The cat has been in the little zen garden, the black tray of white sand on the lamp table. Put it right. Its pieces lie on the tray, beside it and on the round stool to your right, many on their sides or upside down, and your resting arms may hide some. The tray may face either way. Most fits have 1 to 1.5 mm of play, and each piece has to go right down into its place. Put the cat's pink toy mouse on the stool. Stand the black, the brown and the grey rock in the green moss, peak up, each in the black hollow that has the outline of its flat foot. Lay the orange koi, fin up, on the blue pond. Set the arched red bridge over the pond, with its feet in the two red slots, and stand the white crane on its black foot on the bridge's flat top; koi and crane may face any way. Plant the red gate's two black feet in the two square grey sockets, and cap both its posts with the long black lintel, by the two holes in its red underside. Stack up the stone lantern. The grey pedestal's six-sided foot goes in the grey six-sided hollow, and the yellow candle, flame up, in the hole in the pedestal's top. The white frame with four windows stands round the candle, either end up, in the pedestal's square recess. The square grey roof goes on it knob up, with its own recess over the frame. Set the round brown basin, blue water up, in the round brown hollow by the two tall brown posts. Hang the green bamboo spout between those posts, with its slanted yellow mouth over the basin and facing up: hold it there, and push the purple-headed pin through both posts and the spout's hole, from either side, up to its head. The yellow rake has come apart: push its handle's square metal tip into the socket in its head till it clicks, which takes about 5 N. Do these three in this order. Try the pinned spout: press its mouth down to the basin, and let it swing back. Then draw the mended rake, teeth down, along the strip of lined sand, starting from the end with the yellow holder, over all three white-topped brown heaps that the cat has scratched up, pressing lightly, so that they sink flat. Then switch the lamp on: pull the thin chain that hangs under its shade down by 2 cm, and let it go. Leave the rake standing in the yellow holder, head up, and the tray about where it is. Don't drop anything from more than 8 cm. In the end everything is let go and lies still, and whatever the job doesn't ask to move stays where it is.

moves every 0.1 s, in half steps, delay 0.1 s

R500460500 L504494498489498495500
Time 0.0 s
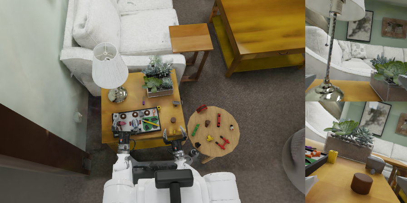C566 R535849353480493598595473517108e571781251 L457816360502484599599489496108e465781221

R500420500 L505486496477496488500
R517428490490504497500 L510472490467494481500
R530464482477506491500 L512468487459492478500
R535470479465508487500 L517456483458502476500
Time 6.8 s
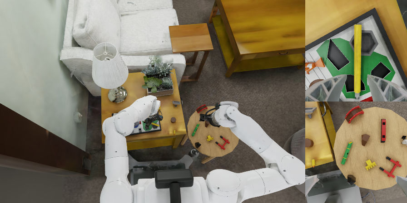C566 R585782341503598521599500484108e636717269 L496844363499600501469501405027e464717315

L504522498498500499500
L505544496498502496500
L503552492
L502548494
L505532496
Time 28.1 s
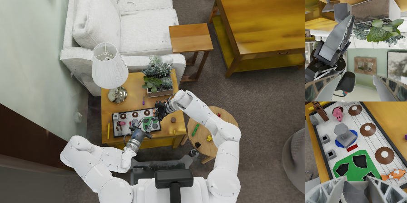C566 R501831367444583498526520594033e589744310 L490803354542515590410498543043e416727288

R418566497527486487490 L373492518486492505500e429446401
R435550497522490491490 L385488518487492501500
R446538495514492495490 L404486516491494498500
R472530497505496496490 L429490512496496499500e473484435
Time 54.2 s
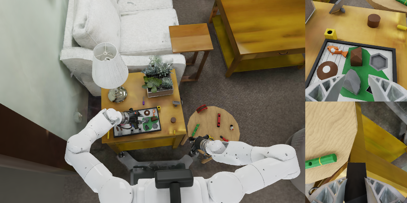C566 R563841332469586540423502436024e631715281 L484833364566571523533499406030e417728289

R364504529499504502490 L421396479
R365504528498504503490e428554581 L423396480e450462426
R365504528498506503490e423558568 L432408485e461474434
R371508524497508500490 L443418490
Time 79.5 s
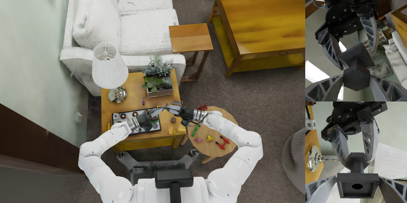C566 R523796371404501528498400496053e613737298 L515796369588483545490585552031e427749287

R497498500500498500485
R498500499500498500490
R498500499500500500490
R498500499500500500490
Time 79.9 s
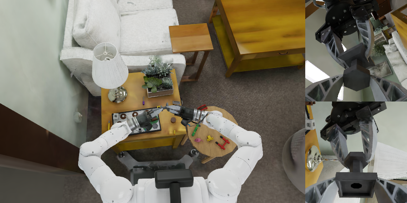C566 R523796371404501527498400496044e613737298 L515796369588483545490585552031e427749287

hold
hold
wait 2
L500500500500500500514
L500500500500500500511
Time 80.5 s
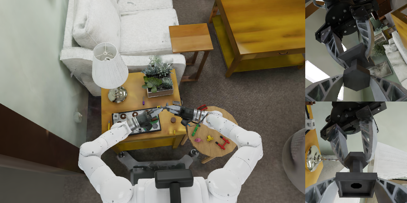C566 R523796371404501528498400496044e613737298 L515796369588483545490585552031e427749287

L500500500500500500507
hold
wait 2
L494500495
L488502493
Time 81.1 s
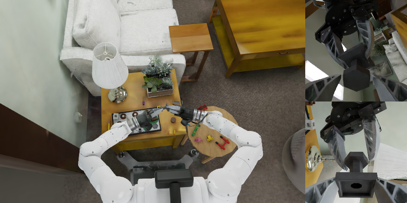C566 R523796371404501527498400496044e613737298 L515795369588483545490585552042e427749287

L480506493
L479508492
L460512483
L443514473
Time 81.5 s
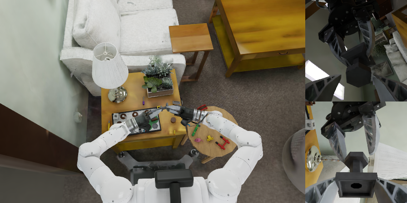C566 R523796371404501527498400496044e613737298 L513795367588482545491585552042e426749287

R494514495502500487490 L443514480489492495500
R488526493504502471490 L453510490481484486500
R484534488509502457490 L452508492471476479500
R483538490513504448490 L440510491465470474500
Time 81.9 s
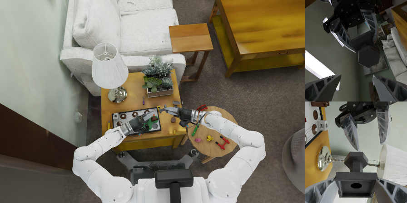C566 R520801369405515528483402495044e615734298 L502797364582480553494590544042e420749280

R476544485513504445490 L426512486463470473500
R471548482513502445490 L421512482463470473500
R467552478513502445490 L416512483461470472500
R462554477512502447490 L419510482462470470500e463482436
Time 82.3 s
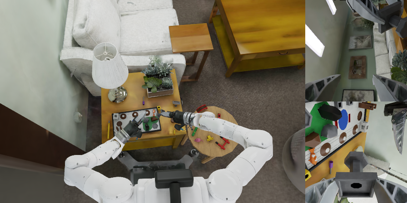C566 R516814367420550534444418488044e618727298 L487798363564482575506598518042e413747270

R456554472512500447490 L420510484464470471500e466478438
R453556473510500445490 L420510484463468473500
R453550473510500445490e423522555 L430508484463470473500
R452546475512498447490e404528556 L439504485464470471500
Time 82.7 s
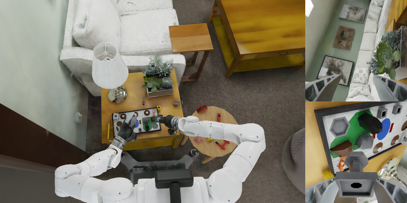C566 R512827363448575541415450485044e609727305 L471800361542493590525597496042e407742260

R453540473511498448490 L449504488464470471500
R457538474510498445490 L458502489463472473500
R460526483509498454490 L470500493472476477500
R462522484507498463490 L476496495479480482500
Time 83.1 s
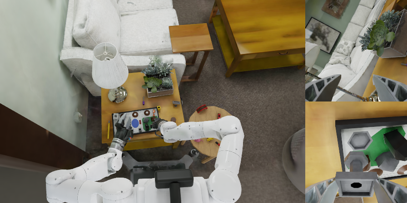C566 R508836360482586548402488485044e590731315 L461802359522511597547586479042e403735254

R477522488504498481490 L488498496487490491500
R482524487 L496494499
R498522496 L496498502
R501520498 L494500501
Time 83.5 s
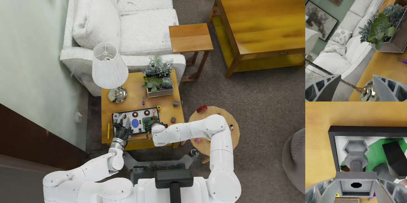C566 R504840359492586550401500483044e577734318 L459802358517517597554581476042e402733252

R500516497 L494500501
R501514498 L494500501
R500508500 L497500500
R500504500 L497500500
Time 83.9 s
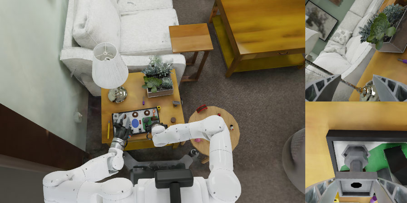C566 R504843359492586550401500484044e576736317 L459802358517517597554581476042e401733252

hold
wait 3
R501506498
R503510500
R501508498
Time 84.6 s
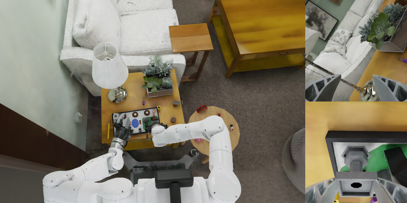C566 R504844358492586550401500484044e576736317 L459802358517517597553581476042e401733252

hold
R500502500
R502504501
hold
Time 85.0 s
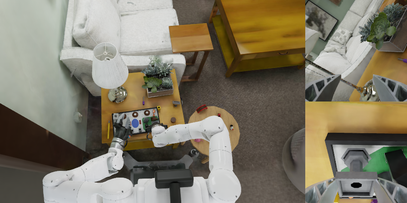C566 R504844358492586550401500484044e576737317 L459802358517517597553581476042e401733252

R500504500
hold
R500504500
R500504500
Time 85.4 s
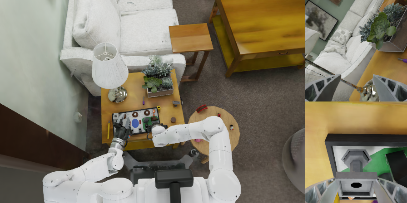C566 R504845358492586550401500484044e575737317 L459802358517517597553581476042e401733252

hold
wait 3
R500502500
R500504500
R500502500500500500514
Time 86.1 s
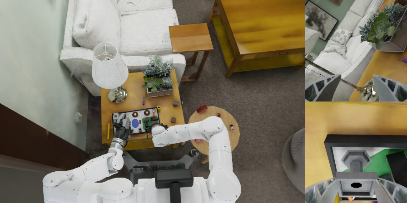C566 R504846358492586550401500484044e575737317 L459802358517517597553581476042e401733252

R500500500500500500507
hold
hold
hold
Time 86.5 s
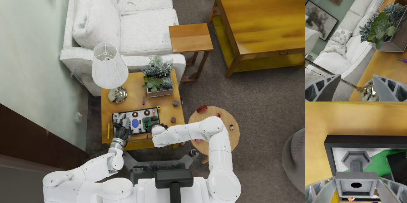C566 R504846358492586550401500484051e575737317 L459802358517517597553581476042e401733252

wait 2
R502492494
R501482488
R505470484
R506460482
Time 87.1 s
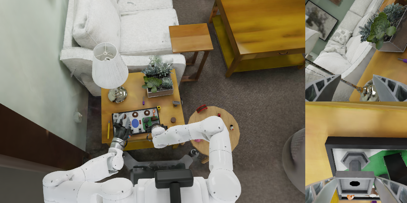C566 R504844356492586550401500483050e576737317 L459802358517517597553581476042e401733252

R524478481500504500500
R543500482500506500500
R575518473500514497492
R594526463499520494492
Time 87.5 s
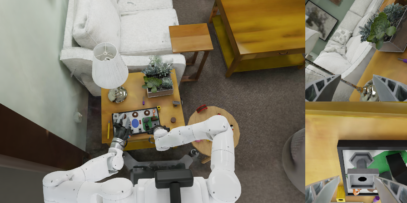C566 R509841352493586551401500487049e581735317 L459802358517517597553581476042e401733252

R600530455498522493488
R600530455498524493492
R586526461499522494488
R575524466499520494492
